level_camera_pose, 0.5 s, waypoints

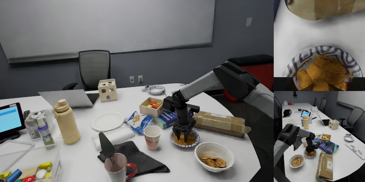R 174 596 670, 18 97 16, 76 -4 -65, 34. Camera 620, -4 41 91, 100 10 0
R544649418518597516576496435034

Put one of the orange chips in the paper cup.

R543637417518597515575496434031
